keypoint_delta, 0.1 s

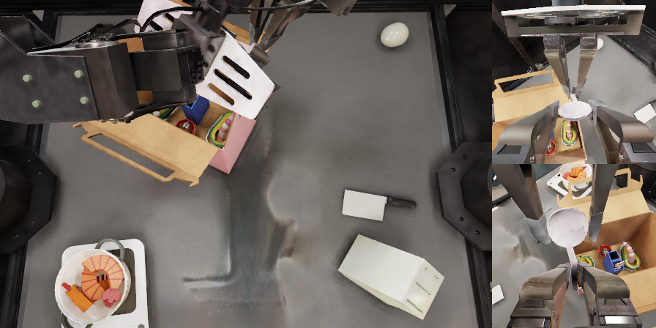R 13 403 259, -44 72 -54, -75 4 66, 7. L -6 376 233, 41 72 56, 78 4 -63, 35. Camera 698, -1 97 24, 100 1 0

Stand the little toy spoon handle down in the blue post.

R500500500496500503506499494 L500495496476498522530501478
